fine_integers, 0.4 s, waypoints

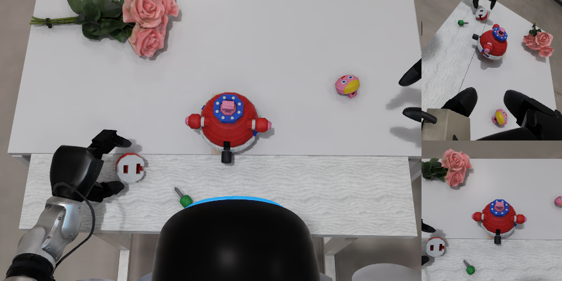R 299 -250 204, 13 82 -55, 89 15 43, 31, tips -10 57 127, -14 96 124, -48 36 55. L 256 200 59, 27 -63 -73, 83 -22 50, 62, tips 24 47 125, 22 120 131, 51 47 52. Camera -1 2 845, 35 5 -93, -1 -100 -6
29929,-24973,20382,-13733,-20432,-12008,3081,-979,5728,12737,-1396,9615,12438,-4752,3641,5529,25644,20013,5936,20032,13030,-1608,6234,2371,4726,12534,2232,11957,13104,5144,4680,5206

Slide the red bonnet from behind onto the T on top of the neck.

29925,-24978,20376,-13740,-20444,-12004,3716,-963,5802,12726,-1378,9550,12423,-4752,3641,5526,25629,19505,4124,20129,12975,-1547,6746,2348,4813,12539,2215,11871,13103,5143,4681,5200
